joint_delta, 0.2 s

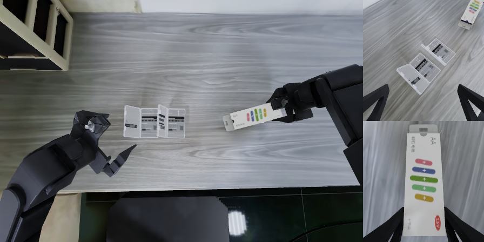R joints -78 34 103 -38 17 69 -49, 640 -339 42, -10 40 -91, 97 23 -1, 54. L joints 28 -26 -26 108 45 -10 -75, 565 99 146, 48 -52 -71, -74 -67 0, 100. Torso joints 128. Base. Camera 507 -40 636, 17 -3 -98, -1 -100 3

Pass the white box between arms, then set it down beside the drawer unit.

R494514467458473528586497 L500500500500500500500499
